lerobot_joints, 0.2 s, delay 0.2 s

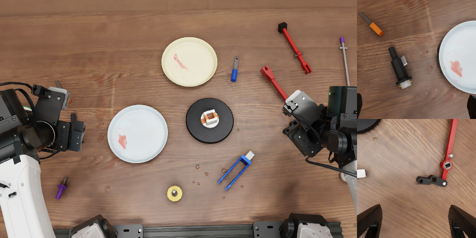R joints -5 64 58 -61 -5 -44, 253 -256 196, 40 5 -91, 61 -76 22, 61. L joints 24 69 63 -59 15 35, 268 324 214, 48 -7 -87, -23 -97 -5, 94. Camera 36 40 917, 32 1 -95, -2 -100 -1
{"right_j1.pos": -5.1, "right_j2.pos": 64.0, "right_j3.pos": 57.8, "right_j4.pos": -60.9, "right_j5.pos": -5.5, "right_j6.pos": -44.4, "right_grip.pos": 65, "left_j1.pos": 24.5, "left_j2.pos": 68.8, "left_j3.pos": 63.4, "left_j4.pos": -59.5, "left_j5.pos": 15.5, "left_j6.pos": 35.3, "left_grip.pos": 100}

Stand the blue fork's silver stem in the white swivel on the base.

{"right_j1.pos": 30.5, "right_j2.pos": 65.2, "right_j3.pos": 49.0, "right_j4.pos": -64.1, "right_j5.pos": 19.4, "right_j6.pos": -50.3, "right_grip.pos": 64, "left_j1.pos": 24.5, "left_j2.pos": 68.8, "left_j3.pos": 63.4, "left_j4.pos": -59.5, "left_j5.pos": 15.5, "left_j6.pos": 35.3, "left_grip.pos": 100}
